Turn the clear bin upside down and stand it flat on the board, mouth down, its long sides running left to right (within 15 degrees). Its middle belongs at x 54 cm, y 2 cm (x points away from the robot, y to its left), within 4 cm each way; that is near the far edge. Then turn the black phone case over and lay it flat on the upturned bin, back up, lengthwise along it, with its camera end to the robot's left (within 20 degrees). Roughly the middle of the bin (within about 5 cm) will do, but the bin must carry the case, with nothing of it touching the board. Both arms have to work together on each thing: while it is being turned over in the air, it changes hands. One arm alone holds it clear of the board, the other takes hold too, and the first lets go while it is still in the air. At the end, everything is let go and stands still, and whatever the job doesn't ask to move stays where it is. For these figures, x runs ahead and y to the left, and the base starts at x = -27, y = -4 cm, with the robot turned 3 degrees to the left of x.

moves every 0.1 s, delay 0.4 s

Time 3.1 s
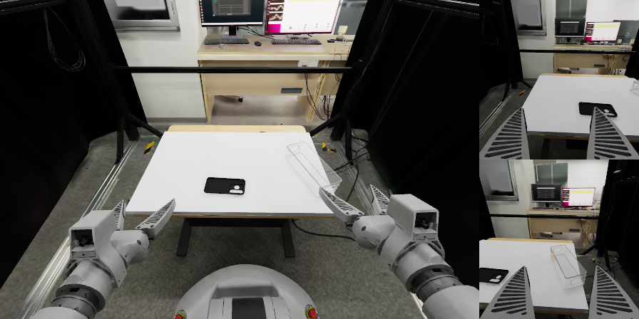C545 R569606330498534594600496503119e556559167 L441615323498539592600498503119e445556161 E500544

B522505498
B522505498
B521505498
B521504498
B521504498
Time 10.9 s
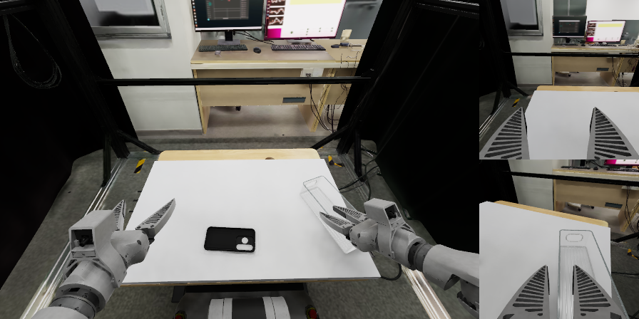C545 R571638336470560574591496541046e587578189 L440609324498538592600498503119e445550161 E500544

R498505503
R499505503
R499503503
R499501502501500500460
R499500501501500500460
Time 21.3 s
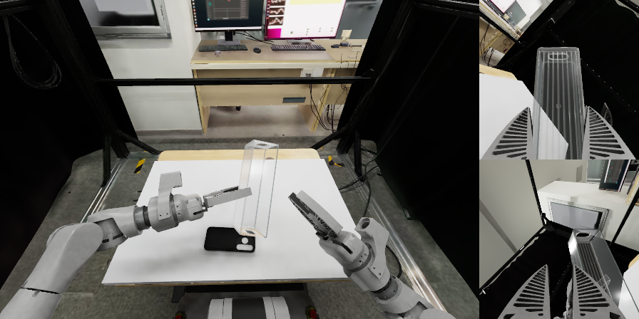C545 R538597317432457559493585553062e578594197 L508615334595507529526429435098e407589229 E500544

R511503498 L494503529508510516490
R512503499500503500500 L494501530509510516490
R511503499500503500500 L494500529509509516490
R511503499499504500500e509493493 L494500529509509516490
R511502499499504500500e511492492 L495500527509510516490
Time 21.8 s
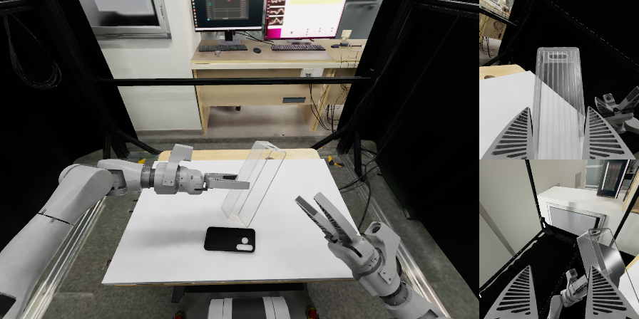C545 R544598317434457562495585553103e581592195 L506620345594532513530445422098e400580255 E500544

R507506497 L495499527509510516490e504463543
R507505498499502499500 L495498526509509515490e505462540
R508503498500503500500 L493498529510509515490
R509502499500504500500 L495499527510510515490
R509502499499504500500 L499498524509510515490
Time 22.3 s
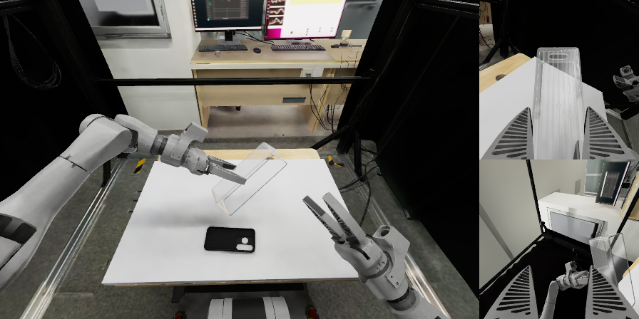C545 R548598317438457565498585553103e582591193 L504626355582557501527464411098e401566278 E500544

R509502499499504500500e504494493 L500499521509510515490e516464531
R508502499500504499500e505494494 L500499520509510515490e517462529
R505504499499503499500 L498497524510510515490
R506504499499503500500 L499499522510510515490
R507503499500505500500 L501506520508509513490
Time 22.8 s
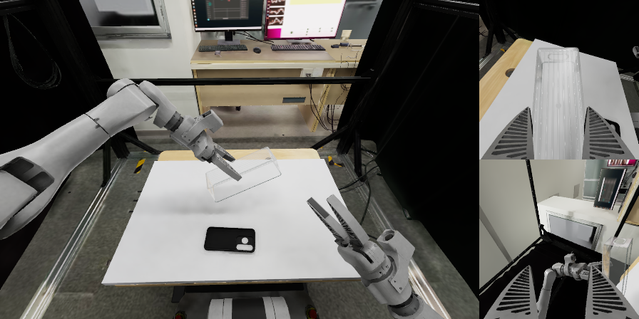C545 R552598316442457569500585553103e582589192 L500631365559580497517484403098e408550296 E500544

R509503498500506500500 L501512522506508511490e528476520
R506503498499504500500 L502508514503505506490e518478514
R503502498499503500500 L502502514503502501490
R503502499499503500500e503495494 L501511510
R504502499e505495495 L500518505
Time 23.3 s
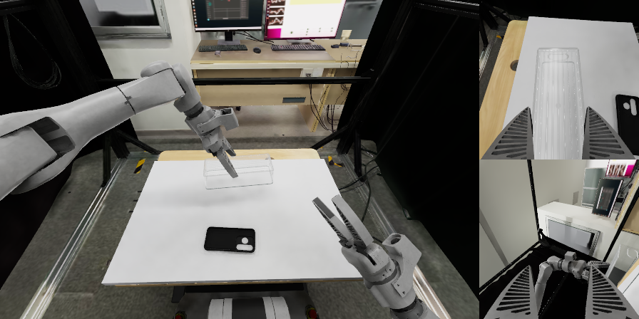C545 R555599316446457573504585553103e582588189 L497636374538592499504497400098e417540306 E500544

R503502499500502499500 L500517502e507498503
R503502499 L500514502e506495503
R502502499 L500506506
R501503499499501500500 L501505504
R501503499 L501506501
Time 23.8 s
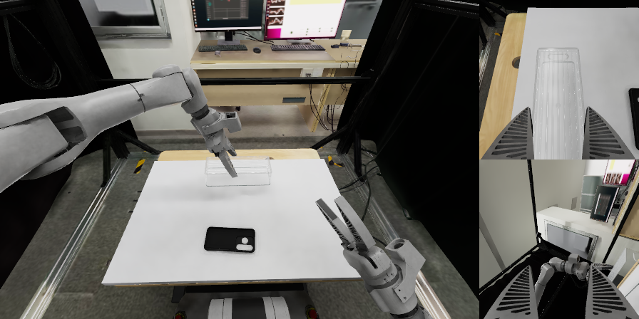C545 R556599316449457574506585553103e581587188 L497642378538593500503499400098e421537309 E500544

R501503499e505496496 L501507500
R501502499499502499500e506495496 L501508500e505496503
R501503499 L501509500e505495503
L501502504
L501500502
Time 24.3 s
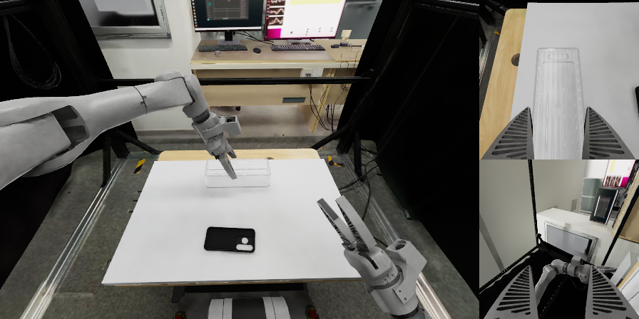C545 R557599316450457575507585553103e581586187 L497644379538593500503499400098e423536310 E500544

hold
hold
hold
hold
hold
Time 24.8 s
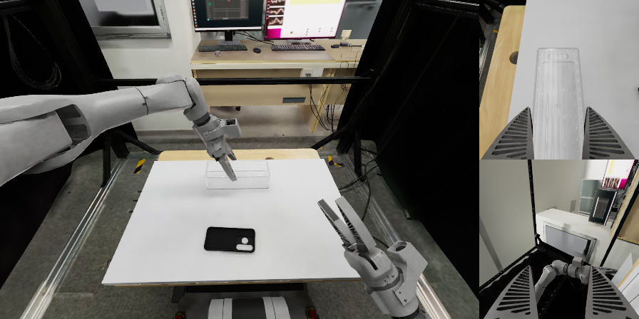C545 R557600316450458576508585552103e581585186 L497646380538593500503499400098e424535311 E500544

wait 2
L500501500
L500503500
L500504500
L500505499
L500505498
L500506498e503497502
L500506499e503496502
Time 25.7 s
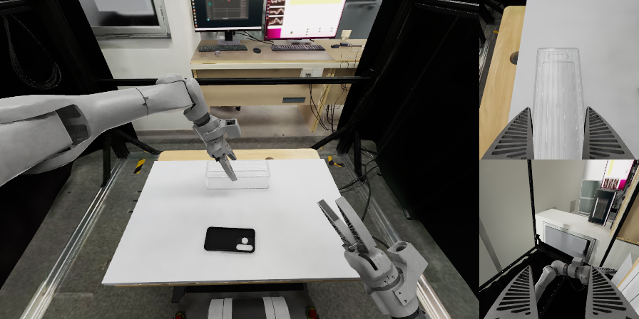C545 R557600316451458576508585552103e582585186 L497646380538593501503500400098e424535311 E500544

L499502502
L500500500
hold
hold
hold
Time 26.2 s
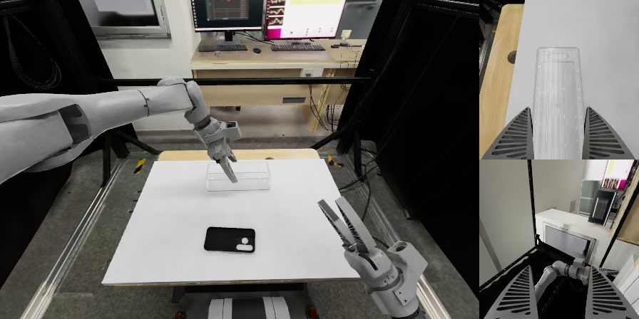C545 R557600316451458576508585552103e582585186 L497648380538592500503499400098e425535312 E500544

L499500500500500500518
L499500500500500500518
L500500500500500500518
hold
hold
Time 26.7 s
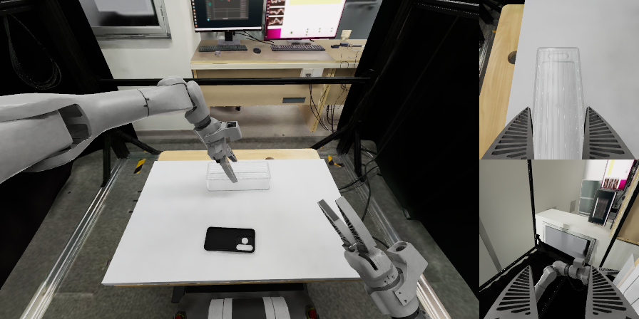C545 R557600316451458576508585552103e582585186 L497648380538592500503499400098e425535312 E500544

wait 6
L496485495
L492469490
L487465478500500501500
L485469467500501502500
L486481464500501503489
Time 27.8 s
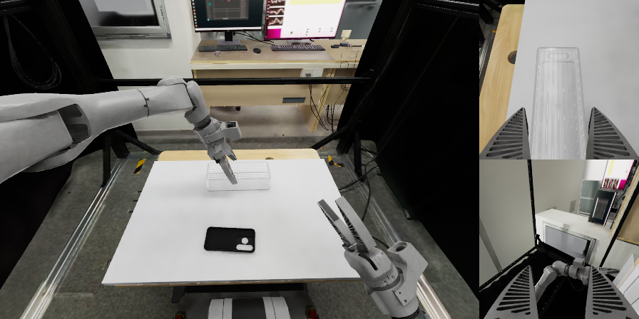C545 R557600316451458576508585552103e582585186 L497646378538593500502499400115e423533310 E500544

L488489467501500502489
L490494467501500502494
L491498466500500502500
L492502464500501502500
L492504463
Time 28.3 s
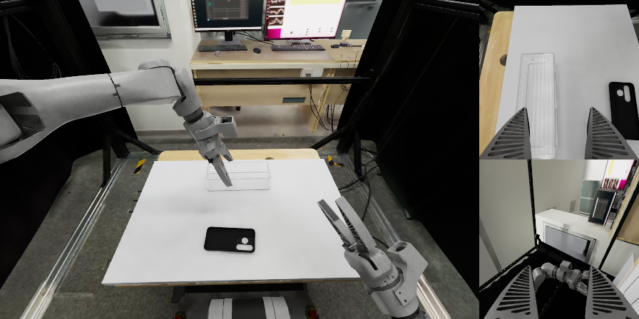C545 R557600316451458576508585552103e582585186 L492634361535594499500499400103e410527303 E500544

L492506463499501502500
L492508464499500503500
L493509463500500503500
L495507476
L496509477499501501500
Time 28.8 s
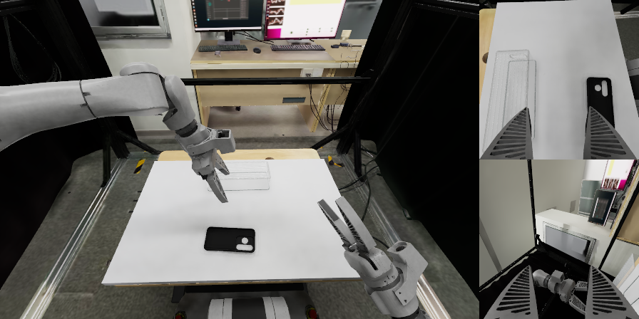C545 R557600316451458576508585552103e582585186 L490635344532595499499499400103e402527297 E500544

L495512471500501502500
L495513467
L496510476
L497511483499500502500
L498513485
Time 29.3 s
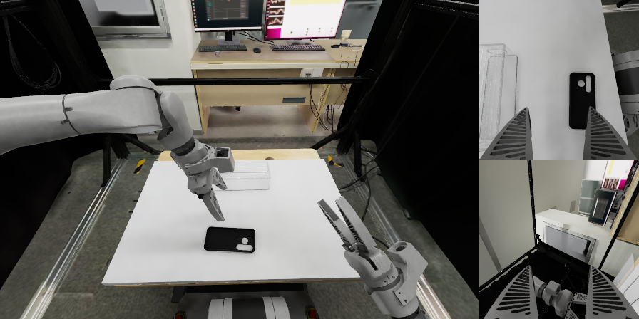C545 R557600316451458576508585552103e582585186 L488639330529596499497500400103e399529293 E500544

L499513485499501502500
L499511486
L500508490
L499508492
L499507494500501501500e502497502
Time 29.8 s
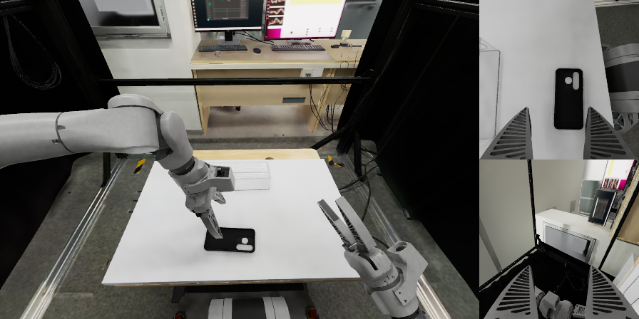C545 R557600316451458576508585552103e582585186 L487643322526596498497499400103e398532292 E500544

L498506494e502495503
L501501500
L500502498
L500503495
L500503495
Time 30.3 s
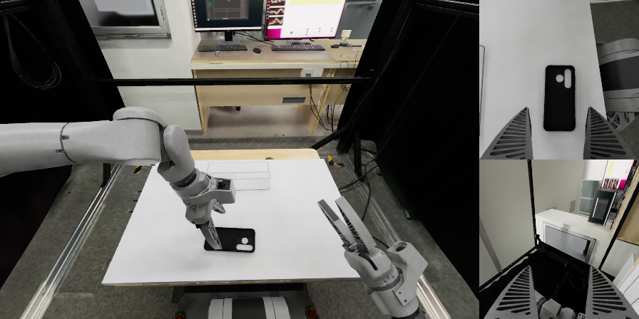C545 R557600316451458576508585552103e582585186 L487647319525597498495499400103e398533292 E500544

L500503496e503496503
L499502498e503496504
L500498505
L500499503
hold
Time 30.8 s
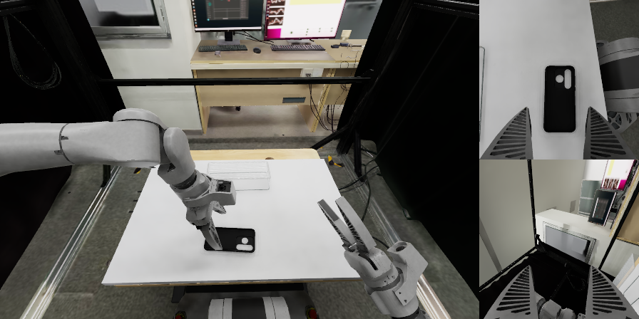C545 R557600316451458576508585552103e582585186 L487649316525597497495498400103e398533292 E500544

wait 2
L498508502
L497515503
L498520500
L499519499
L500516497
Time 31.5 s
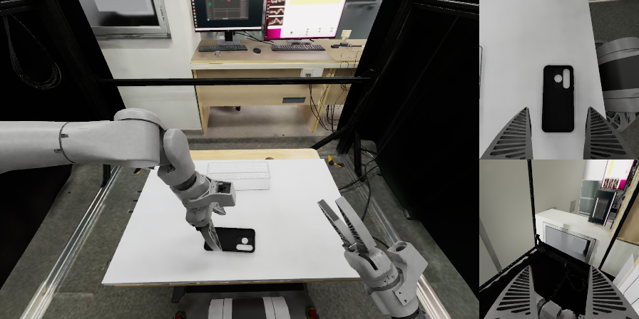C545 R557600316451458576508585552103e582585186 L487649318525597498495500400103e398532293 E500544

L501513497e505503505
L501511497e505501505
L502506500
L501505500
L501506498
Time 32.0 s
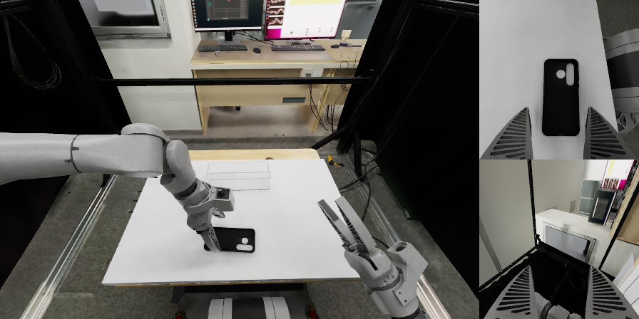C545 R557600316451458576508585552103e582585186 L486658318525597498495499400103e399535293 E500544

L501506498
L501506498
L500506498
L500505498499500501460
L500503498499500501460
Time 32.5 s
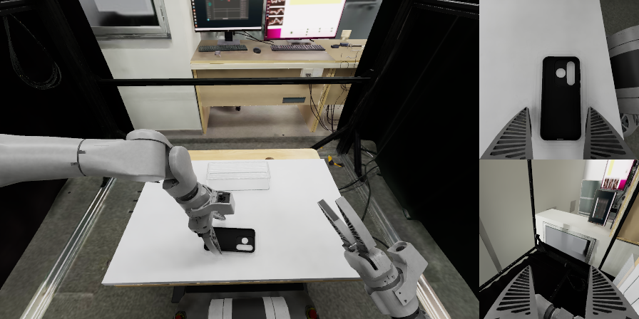C545 R557600316451458576508585552103e582585186 L486660319525597498495499400103e400536294 E500544

L500501497500500501460
L500501497500500500460
L500501497499500500460
L500501497499500500460
L500501497
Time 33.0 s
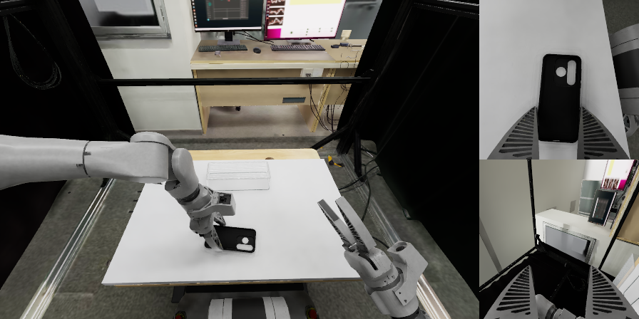C545 R557600316451458576508585552103e582585186 L487661319524597498495500400075e401537295 E500544

L500500497
L500500497
L500500497
L500500497
L500500497
L500500497
L500500497
R497500507500498499500 L502486498499500499490
R494500514500496497500 L504471499498499497490
R494499514500496497500 L503471504499499497490
R495499516501495496500 L506472506497497494490
R495499520501493495500 L513467507494495489490
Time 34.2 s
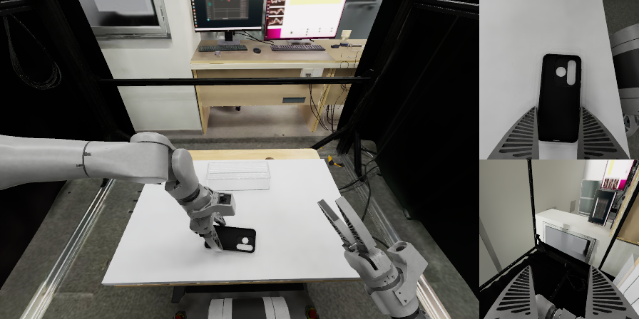C545 R556600316450459576508585552103e583586187 L487660318525597497495498400075e400535294 E500544

R497499517500495496500 L509475508495495491490
R497499518500495496500 L511478510495494490490
R496499521500493495500 L518474510492493486490
R497498523500492493500 L520475512491492484490
R498498522500492493500 L521478512491492484490
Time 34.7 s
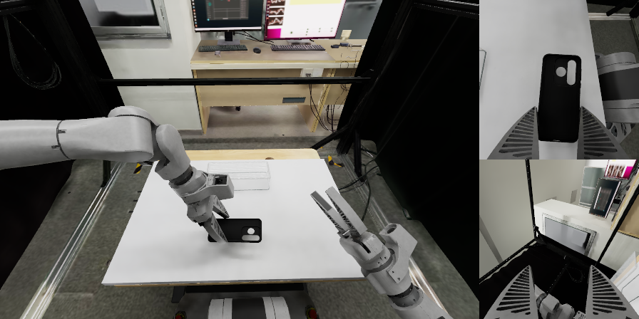C545 R553600325440462571509585553103e590589196 L492644320539592491501490400075e395530289 E500544

R497499520500492494500 L521481511491492484490
R497498520500492494500 L521482511490492484490
R497498518501492494500 L520484510490492484490
R496498517501492493500 L520485510491492484490
R494499514500492493500e522497527 L519487508491492484490e501520497
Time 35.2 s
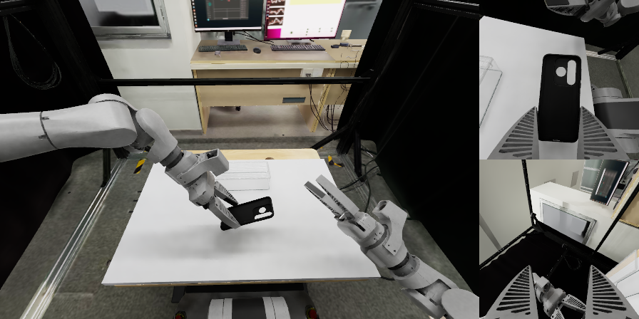C545 R550600333429469563510584554103e598592206 L502633325562577486509476403075e393531285 E500544

R493500512500492494500 L519488508490493484490e502523498
R494500511500492494500 L517492504489493484490
R494499511500492494500 L517491505489492484490
R494499509500492493500 L516490506490492484490
R493499508500492493500 L515490506490493484490
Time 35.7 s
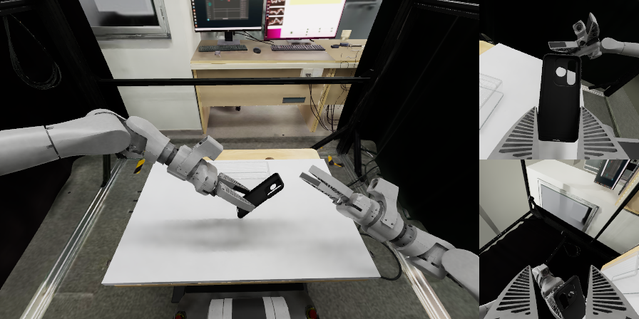C545 R547600341417478551512582556103e607592220 L513624331585550486512456411075e393538284 E500544

R493499507500491494500 L513490505490493484490
R494499506500492494500 L513491505490492484490
R495498507500492494500 L512492504490492484490
R493499505500492494500 L511492503490492483490
R495498506500492493500 L510492503490492483490
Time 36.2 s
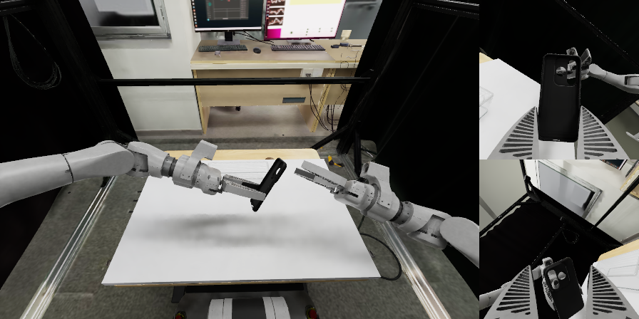C545 R543601344409486540513581557103e613590231 L520618334597524491508440420075e395548284 E500544

R495498504500493494500 L509494502491493485490
R498498504501496496500 L506497501494496491490
R498499503501496497500 L505497501494496491490e507520492
R497500502500495496500e509490516 L504494503494495489490e508523491
R498498503500495496500e509489516 L505500498493495490490
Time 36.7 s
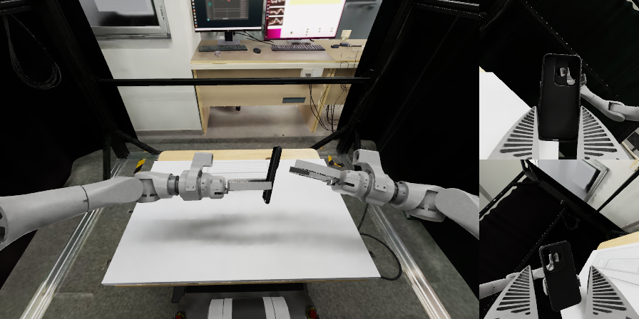C545 R540601346404496527514580559103e617586244 L526613336600494504498427432075e399561282 E500544

R500496504501497497500 L505498499494496491490
R499497503500498498500 L504495501495496491490
R497500501500497498500 L504495502495496491490
R497500502500498498500 L504496501495496492490
R499498503 L503498501497498496490
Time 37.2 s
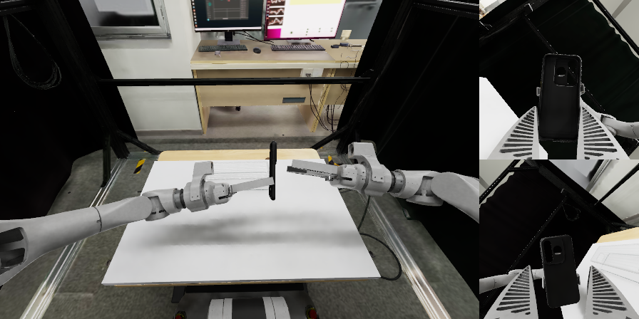C545 R538601346402501521514579560103e620584250 L528610337597478513491422438075e403569279 E500544

hold
hold
hold
L501498501
hold
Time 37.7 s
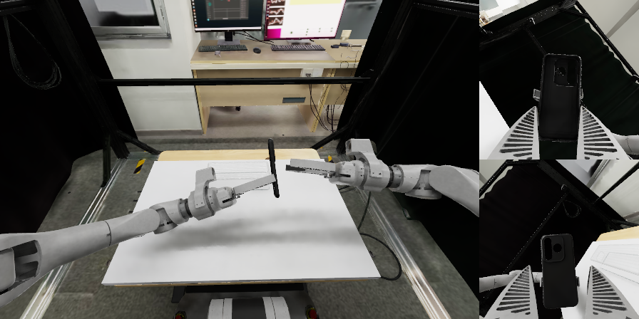C545 R537601346402503519514579560103e620583252 L529609338594471518487420441074e405574278 E500544

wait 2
R491499503
R483498505502500500500
R482497503
R485498503
R487499503
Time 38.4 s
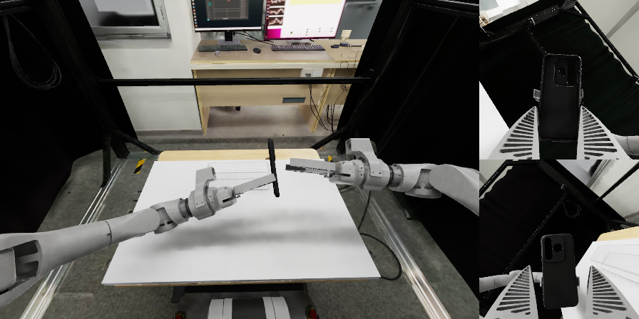C545 R536601347402504519515579560103e619583252 L529609338594471518486420442074e405574278 E500544

R488499502
R490499501
R492499500
R493500500
R493500500
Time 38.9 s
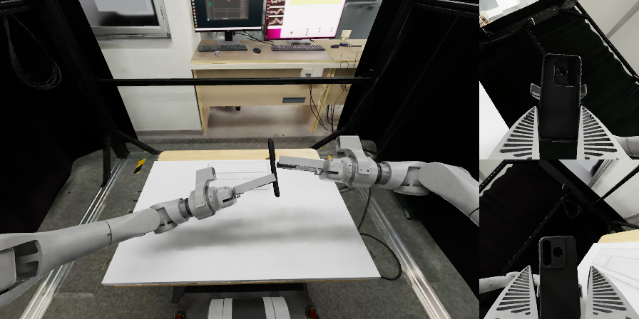C545 R529600349402503519514578561103e617586253 L529609338594471518486420442074e405574278 E500544

R493500501
R493500501
R496500500e502498501
R498500499500500501460e503497500
R500499501501500500460
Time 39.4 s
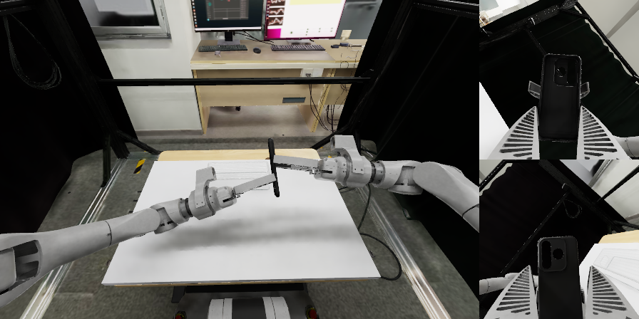C545 R526600349402503519514578561103e616586254 L529609338594471518486420442074e405574278 E500544

R500500501500500500460
R500501501500500500460
R500501500500500500460
R500501500500500500460
hold
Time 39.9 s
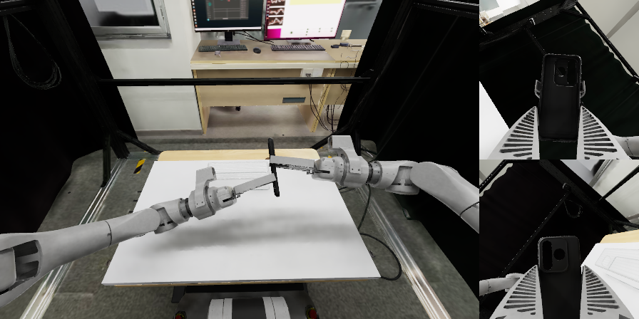C545 R525600349402503518513578561079e616586254 L529609338594471518486420442074e405574278 E500544

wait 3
L500500499500500500514
L500500499500500500514
L500500499500500500513
hold
L499502500
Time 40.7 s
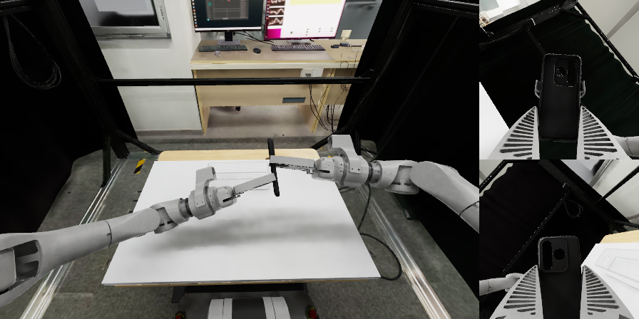C545 R525600349402503518513578561079e616586254 L529609338594471518486420442079e405574278 E500544

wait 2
L485504499500500500507
R500500500501499499490 L471507499500500500507
L472508500
R494505507503497494490 L471506500
R488513513505494489490 L466505500
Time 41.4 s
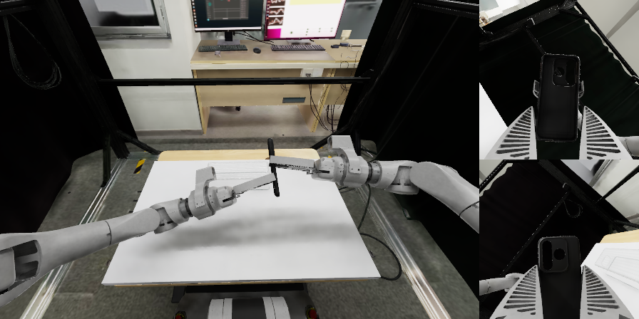C545 R525600349402503518514578561079e616586255 L527608338594470518486420441089e405573277 E500544

R489508515505494491490 L470505501499498500500e491498489
R486505520506493490490 L471504502500496500511e489499484
R481510523507492487490 L468507497499495501511
R487500519506495492490 L478506497499496501506
R487498519506494492490 L480502499500496500500
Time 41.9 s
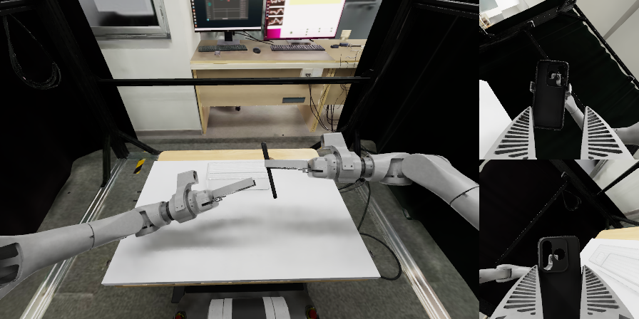C544 R518600354402513512517573566079e612579265 L509605340593470519487421441092e398566276 E500544

R482510519506492487490 L476500501500494499500
R480504526508491485490 L474501501500493500500
R481502525509490485490 L476501499500493500500
R482501524509490485490 L479500500500493500500
R483501522509491486490 L481501500500493500500e492499482
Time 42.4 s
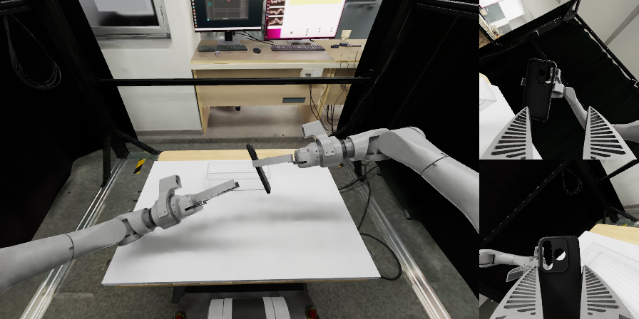C545 R512614361406535501523560577079e607580281 L499613336592471527492420440102e396569267 E500544

R484502520509491486490e484473535 L483501501500492500500e493500481
R485504518508490485490e483471534 L485506496499493500500
R489501522510491485490 L486503498499493500500
R488501519510490485490 L487501501500493500500
R489506514508490485490 L489501500500493500500
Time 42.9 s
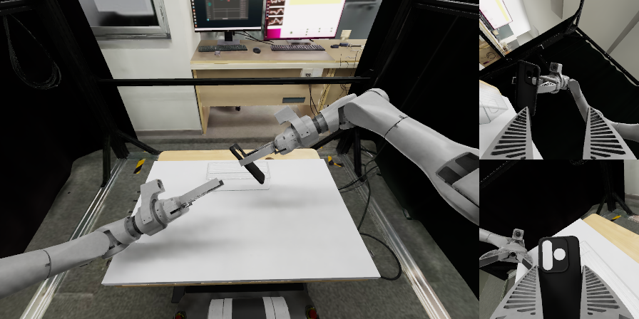C545 R503620369420559492522542588079e596572299 L489613337587470538500420440102e392567260 E500544

R489505513508490485490 L489501500500492500500
R490505511509490485490e480475520 L491501500500492500500
R491506510509490485490e481475518 L492501500499493500500
R493504513509491485490 L493500501499493500500
R494506511509490485490 L493500501500493500500e499503484
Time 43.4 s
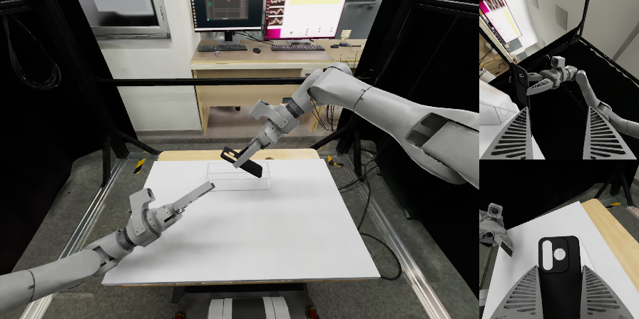C545 R499626375438578491516524596078e587562309 L484613337583470548506420440102e391567255 E500544

R494508507508490485490 L494500501500493500500e499505484
R495509505508490485490 L497506494499494499500
R496509504506493490490e485486507 L498502497500496499500
R497507502503497494490e492489504 L498500501
R499503506503499497490 L498499502
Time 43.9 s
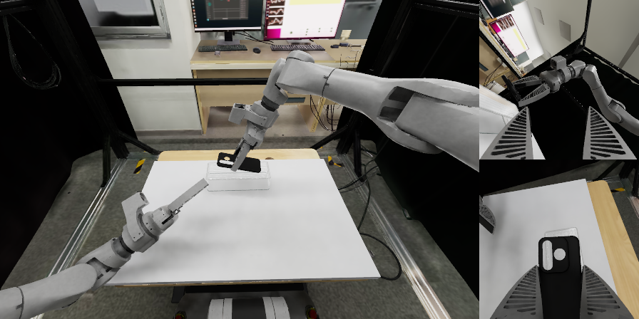C545 R497633378463593495503507600078e576553316 L481613338576471558514420441102e390567250 E500544

R498504503502499498490 L498499502
R500506501501499498490 L498499501
R501506502501499498490 L498499501
R501506502501499498490e498494502 L498499501
R501507501501499498490e498493502 L498499501
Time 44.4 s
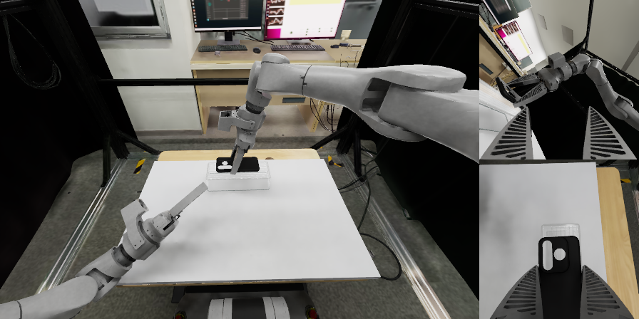C545 R495637379473596498496501600078e570549318 L481614337574470560515420442102e390568248 E500544

R499501504502499498490 Le499501493
R499499503 Le499501493
L502506495
R501499502 L501502498
R502500501 L500498502
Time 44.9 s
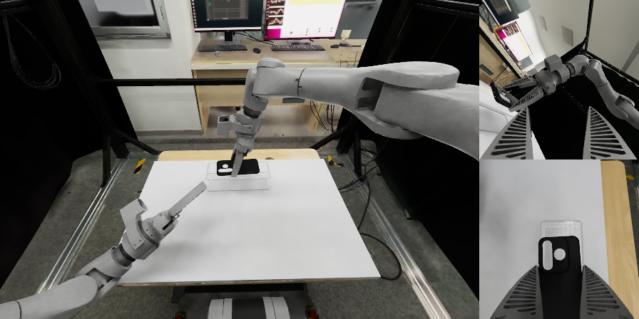C545 R495640379476597499495499600078e568549318 L479612338573469561516421441102e390568247 E500544

R502500501 L500498502
hold
hold
hold
hold
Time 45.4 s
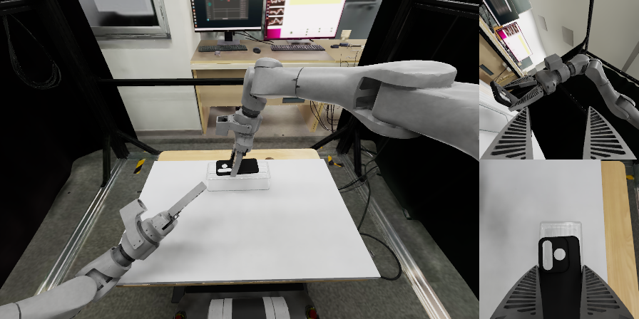C545 R495640379477597500494499600078e568548318 L480614337574470561516420442102e390569246 E500544

hold
R500501500
R500503500
R500504500
R500505499
R499506498
R499506498
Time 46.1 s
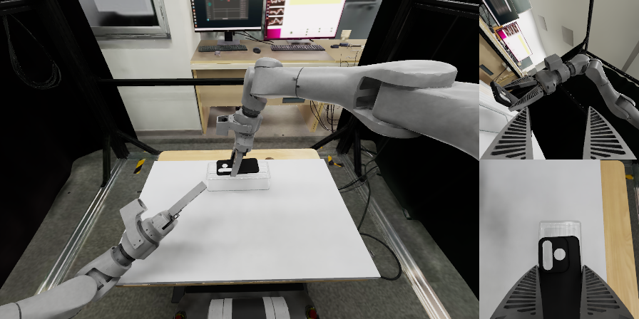C545 R495640380477597500495499600078e568548318 L480614337574470561516420442102e390569246 E500544

R499506498
R498506498e501497501
R498506498e500497501
R500500500
hold
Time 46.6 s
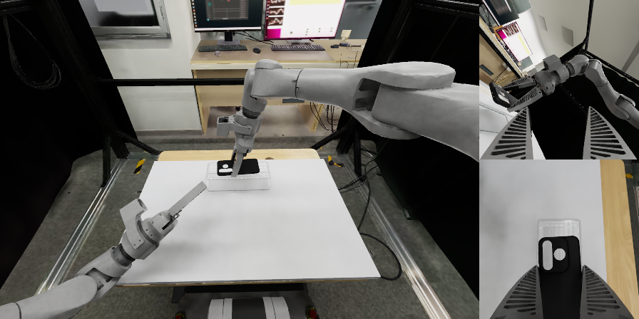C545 R496642380477597500495499600078e568548318 L480614337574470561516420442102e390569246 E500544

hold
hold
R499501499500500500517
R499501499500500500517
R499501499500500500516
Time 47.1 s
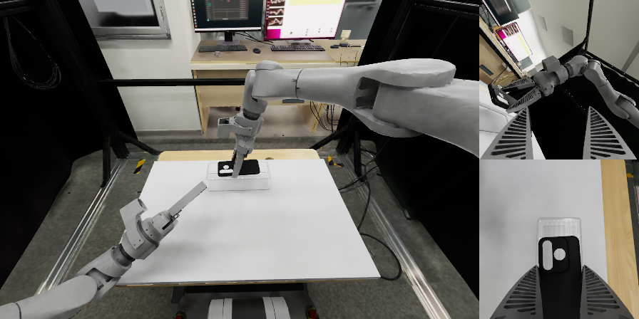C545 R496642380477597500495499600078e568548318 L480614337574470561516420442102e390569246 E500544

hold
hold
hold
hold
hold
